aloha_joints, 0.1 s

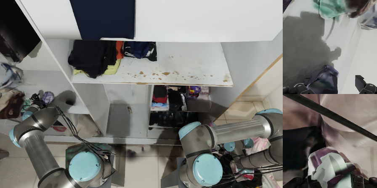R joints 12 1 92 -167 -80 -328, 266 -631 -615, 11 30 -95, 94 -35 0, 58. L joints 137 14 42 -199 -116 93, 592 906 -430, 82 22 -53, 42 39 82, 88. Camera -87 20 842, 51 1 -86, 3 -100 0
[2.387, 0.248, 0.727, -3.482, -2.032, 1.624, 1.00, 0.218, 0.010, 1.607, -2.916, -1.398, -5.731, 0.66]

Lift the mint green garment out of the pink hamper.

[2.387, 0.248, 0.729, -3.482, -2.032, 1.624, 1.00, 0.218, 0.010, 1.607, -2.916, -1.398, -5.731, 0.21]
